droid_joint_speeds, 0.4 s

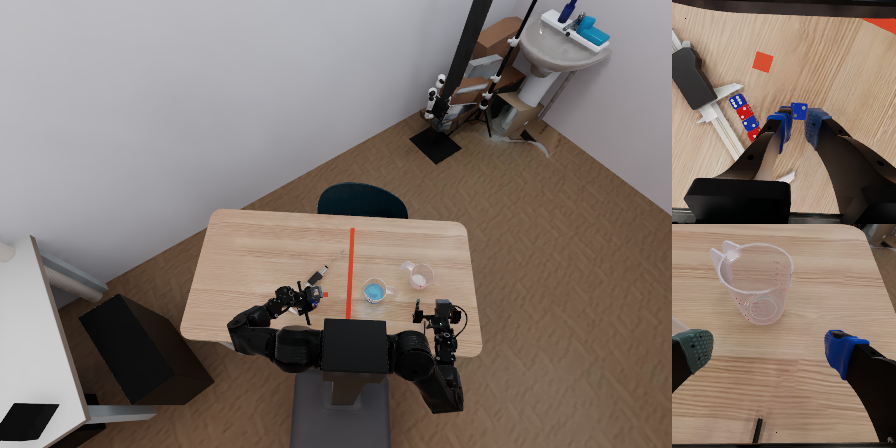R joints -26 35 12 79 29 14 15, 238 -304 101, 87 3 -49, 3 -100 1, 95. L joints -27 -52 65 82 -28 -30 17, 220 140 54, 17 -44 -88, -94 -33 -1, 13. Camera -121 39 1347, 47 2 -88, 5 -100 0

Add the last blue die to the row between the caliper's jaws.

[0.00, 0.00, 0.00, 0.00, 0.00, 0.00, 0.00, 0.00, 0.28, -0.33, -0.01, 0.10, -0.43, 0.55, -0.12, 0.91]
